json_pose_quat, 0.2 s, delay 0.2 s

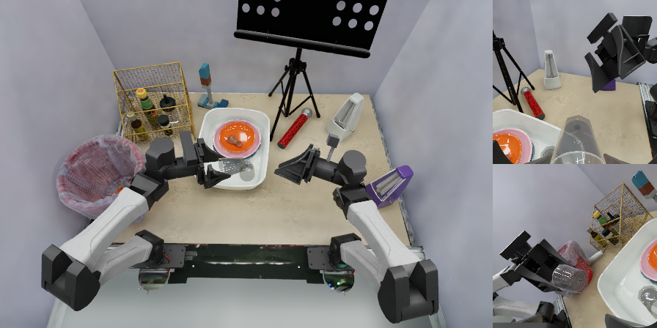R 207 -100 250, 37 93 0, 64 -25 -73, 74. L 221 69 234, 31 -93 -20, -95 -32 1, 58. Camera -169 -5 954, 49 1 -87, 1 -100 0
{"right": {"position": [0.207, -0.100, 0.250], "rotation": [0.597, -0.693, -0.131, -0.382], "gripper": 0.074}, "left": {"position": [0.221, 0.069, 0.234], "rotation": [0.372, 0.630, -0.449, 0.514], "gripper": 0.058}}

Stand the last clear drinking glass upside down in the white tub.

{"right": {"position": [0.196, -0.094, 0.255], "rotation": [0.683, -0.660, -0.064, -0.306]}, "left": {"position": [0.211, 0.045, 0.254], "rotation": [0.461, 0.593, -0.374, 0.543], "gripper": 0.018}}
